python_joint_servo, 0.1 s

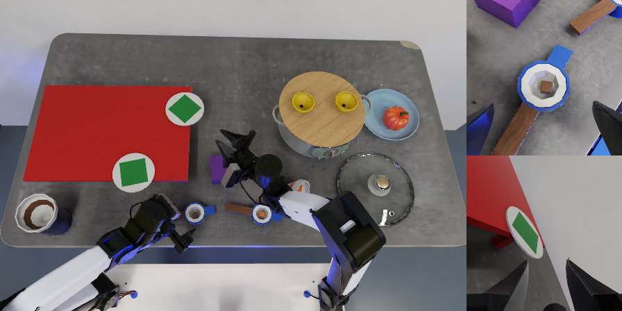R joints 35 105 43 59 -8 -58, 398 0 163, 73 68 -9, 43 -35 83, 32. L joints -43 59 24 -14 3 6, 195 108 68, 41 -48 -77, -76 -65 1, 87. Camera -1 -3 993, 38 -3 -92, -1 -100 3
right.servo_j([0.607, 1.828, 0.749, 1.030, -0.146, -1.006])
right.gripper.move(0.032)
left.servo_j([-0.745, 1.031, 0.416, -0.241, 0.060, 0.097])
left.gripper.move(0.087)

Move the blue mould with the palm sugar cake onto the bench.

right.servo_j([0.543, 1.933, 0.866, 1.039, -0.320, -1.171])
left.servo_j([-0.749, 1.030, 0.413, -0.230, 0.062, 0.101])
left.gripper.move(0.088)
